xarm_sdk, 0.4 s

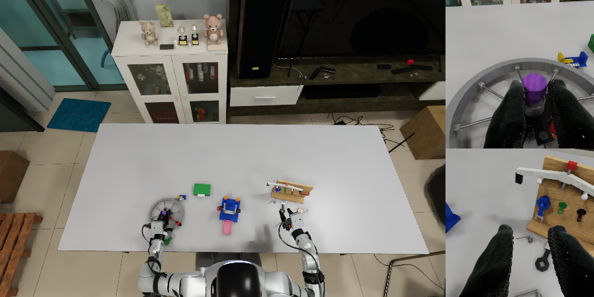R 272 -241 161, 89 25 -38, 27 -96 1, 28. L 294 320 60, 98 -4 -18, -4 -100 -1, 18. Camera 28 42 1169, 49 -1 -87, -1 -100 0
right.set_servo_cartesian([272.2, -241.0, 161.3, 178.0, -67.5, 17.7])
right.set_gripper_position(304)
left.set_servo_cartesian([294.4, 320.3, 59.6, -177.8, -79.4, -4.5])
left.set_gripper_position(201)

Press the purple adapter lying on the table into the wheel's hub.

right.set_servo_cartesian([272.2, -241.0, 161.3, 178.1, -67.6, 17.8])
right.set_gripper_position(313)
left.set_servo_cartesian([293.8, 320.2, 57.4, -178.2, -78.9, -4.1])
left.set_gripper_position(316)
